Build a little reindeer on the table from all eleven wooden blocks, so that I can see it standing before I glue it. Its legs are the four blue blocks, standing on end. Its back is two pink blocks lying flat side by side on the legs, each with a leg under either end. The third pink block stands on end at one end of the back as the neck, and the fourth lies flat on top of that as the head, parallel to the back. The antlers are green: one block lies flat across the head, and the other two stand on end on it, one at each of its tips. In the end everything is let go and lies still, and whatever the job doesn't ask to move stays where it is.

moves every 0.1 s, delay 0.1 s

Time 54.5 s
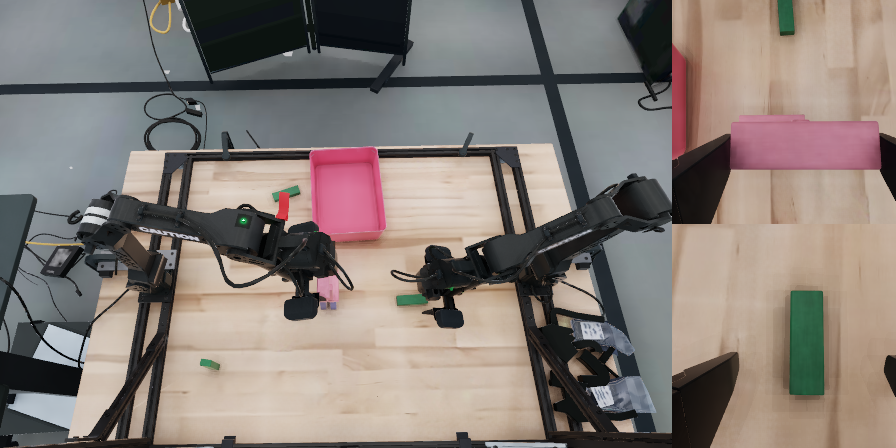C565 R547748316452588495493502600080 L492710313546589501500502400073

L504515499
L502508500
L501503501
hold
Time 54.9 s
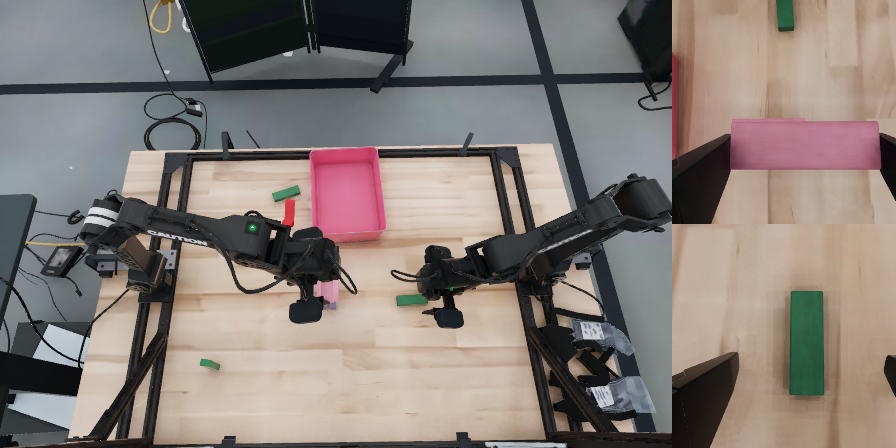C565 R547748316452588495493502600080 L493713313546589501500502400073

hold
hold
hold
R499504500501499500466 L500502500
R496509500501499499466 L499504499
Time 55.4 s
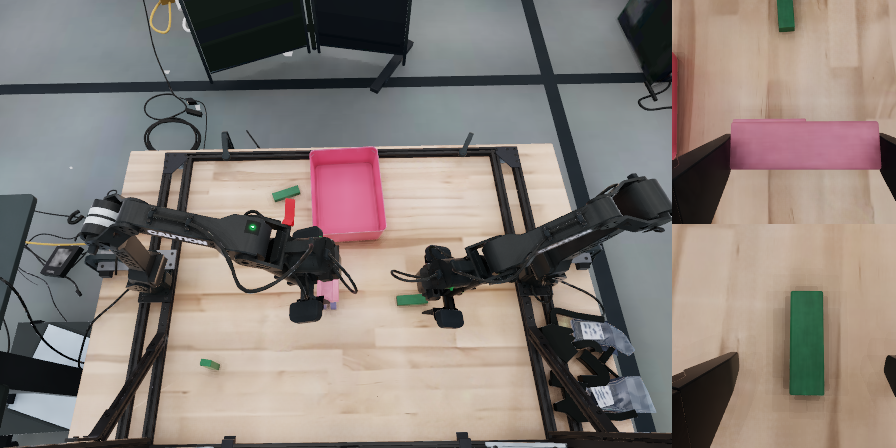C565 R546748316452588495493502600069 L493713314546589501500502400073

R494514500500499499477 L499506500
R492516501500499500495 L499506500
R492515500 L500505500
R493513499 L500504500
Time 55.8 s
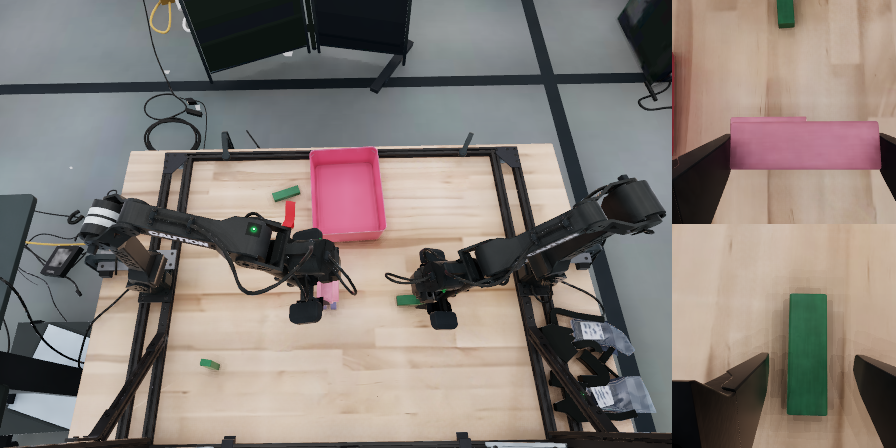C565 R543754316452588495491501600046 L493716313546589501500502400073

R495510500 L500503500
R496509500
R498505500
R500502500
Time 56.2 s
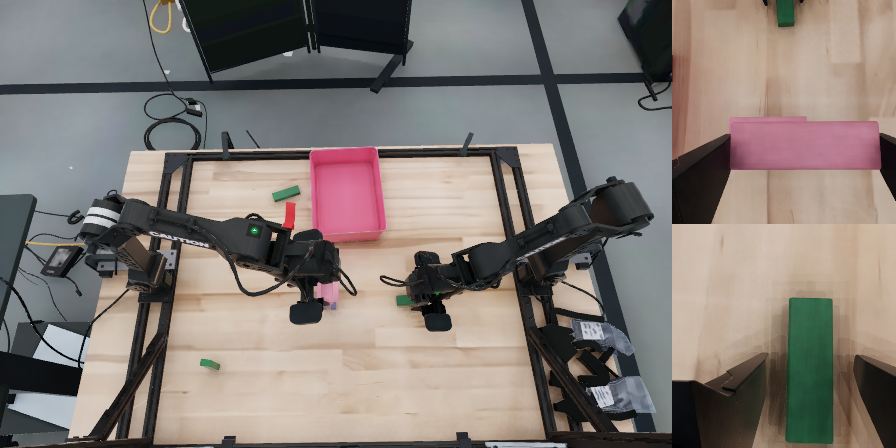C565 R542757316452588495492501600046 L493716313546589501500502400073

hold
hold
hold
hold
R501500500500500500469 L500500500500500499514
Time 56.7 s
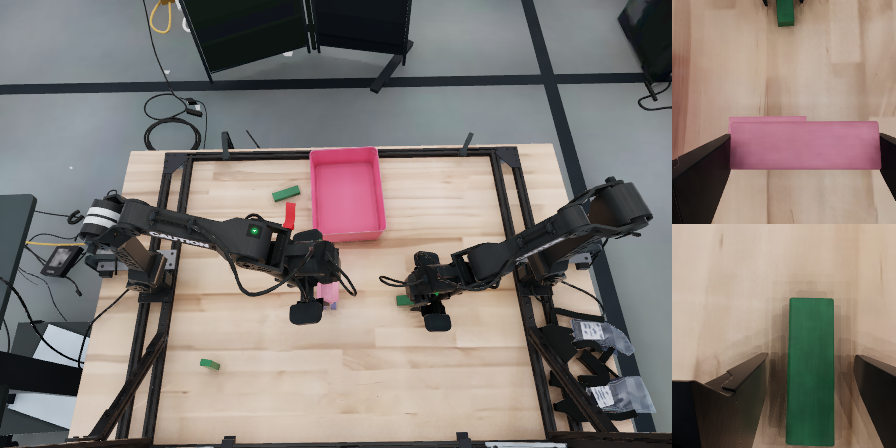C565 R542757316452588495492501600046 L493716313546589501500502400073

R501501499500500500469 L500500501500500499508
R501501500500500499481 L500500501500500500506
R500500500500500500492
R500501500500500500492
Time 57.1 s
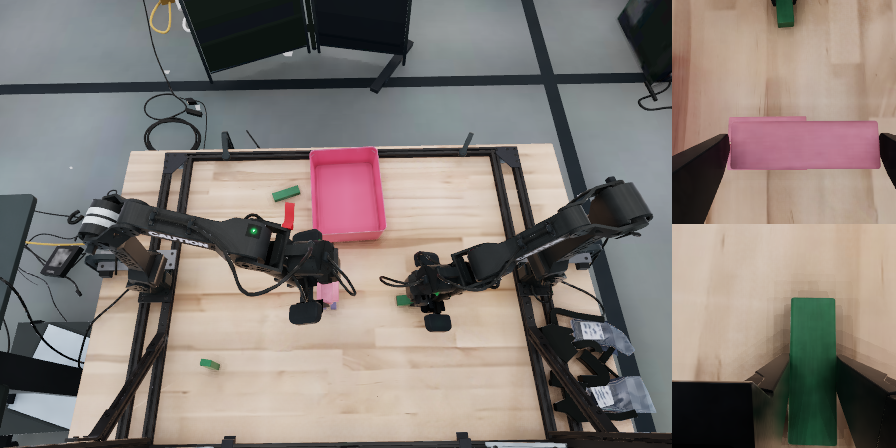C565 R542757316453588495491501600024 L493716313546589501500501400079

R500501500500500500492
L498497500
L497495500
R500494500 L495491499
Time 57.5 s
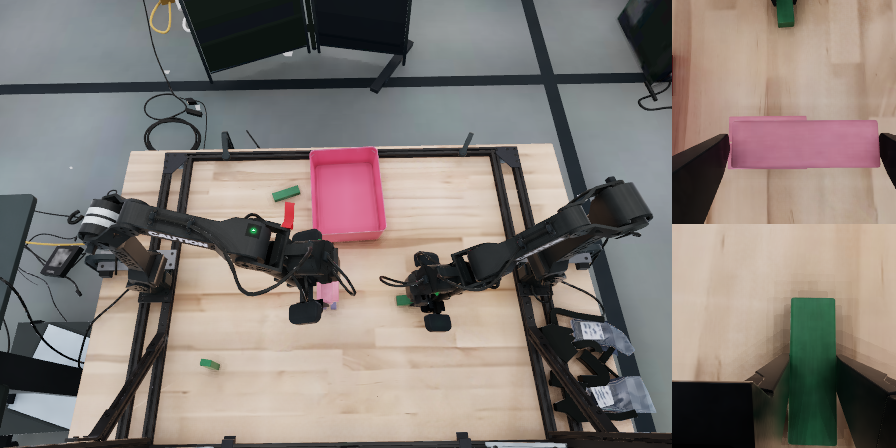C565 R542757316452588495491501600024 L493715314546589501500501400079

R500487500 L494488500
R499477500 L491482501500498500500
R498471500 L489479503499497500500
R489462499 L490481513494487500500
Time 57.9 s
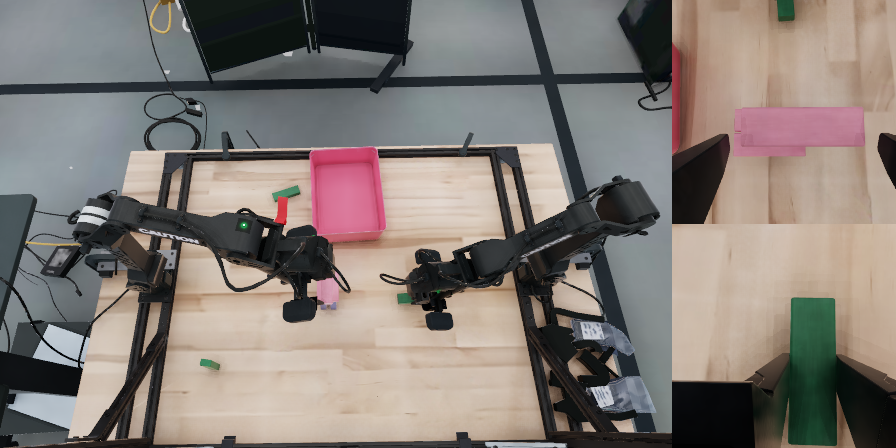C565 R542750316453588495491501600024 L489709314546589502502501400079

R480454498 L491485523489478501500
R468450497500502501490 L495493533484467501500
R461452496 L497499537482463501500
R458452496 L497505539481460500500
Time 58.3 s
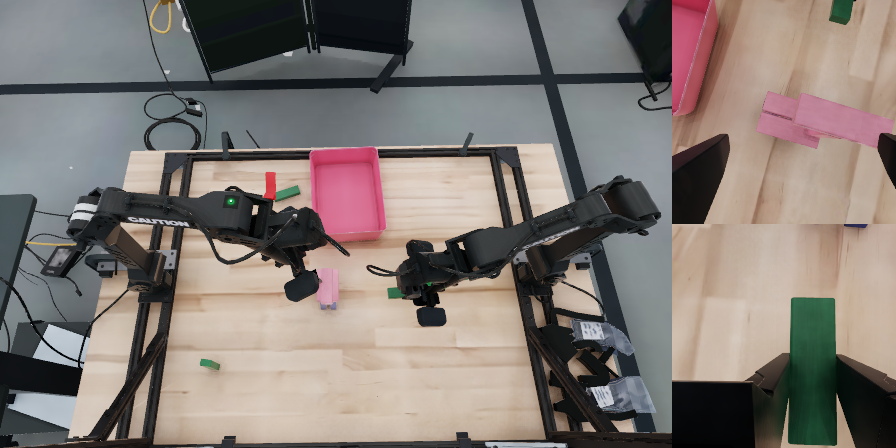C565 R530732314453588495492501600023 L487705325544590504542483411079

R460454497500502500490 L496508539481460500500
R461453498 L495512539482460500500
R463454498 L494513538482460499500
R466455499500501500490 L492518537482461499500
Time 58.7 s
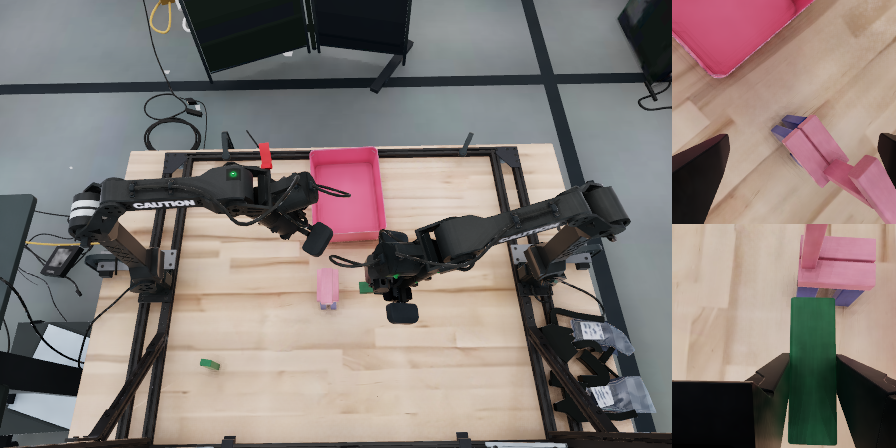C565 R514714312453588496495501600023 L484710341542591506581466453079

R467455499500502500490 L491518537482461498500
R467464502500503499490 L488521536482461498500
R466472502 L487521535482460498500
R467495502500502501490 L485522533482460498500
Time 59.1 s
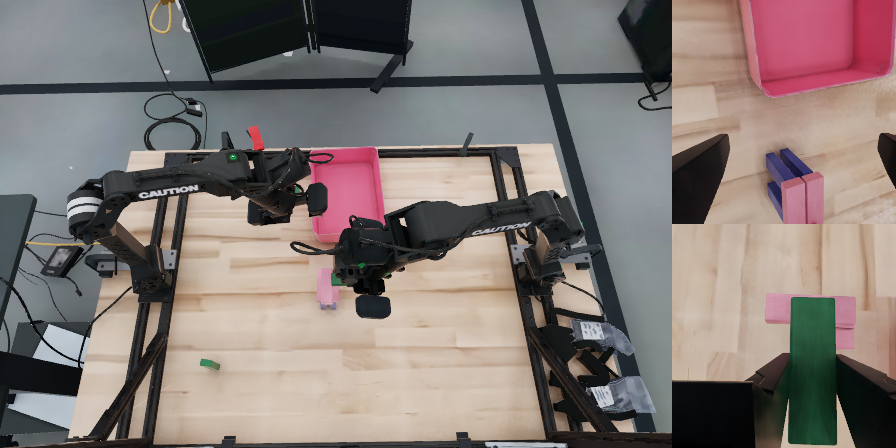C565 R500700312454589497497501600023 L479718355541591507590459512079

R470512502 L483522533483461497500
R478521501500501502490 L481522532483461496500
R486519501 L480522531483460496500
R493513500 L478521529483460496500
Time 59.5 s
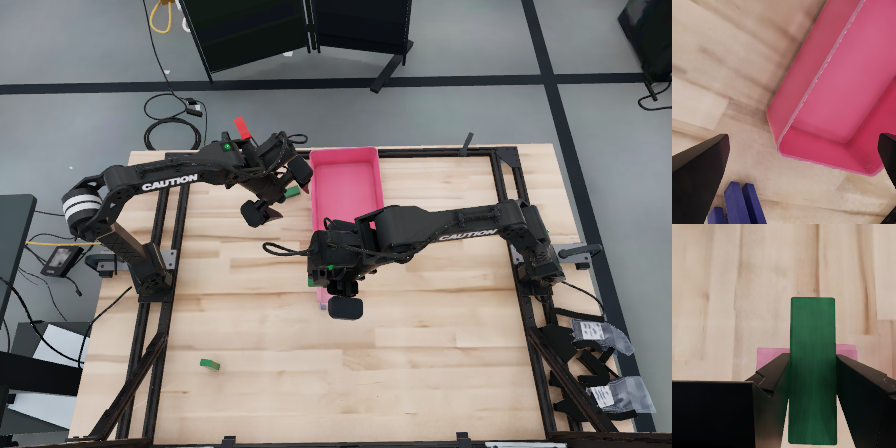C565 R491707312453588498498502600023 L472726368540591509566464566079

R496511500 L477520528483460496500
R498506501 L475520526483460495500
L475520525483459494500
R499498500 L477522522484461495500
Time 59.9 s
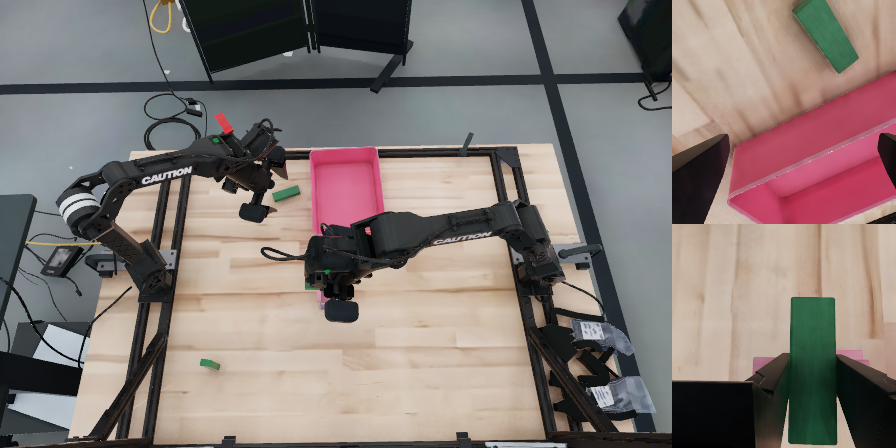C565 R490710312453588498499502600023 L462734379541591511516481597079

L478522521485463495500
L485522517488472495500
L490521513490478496500
L498519508494487498500
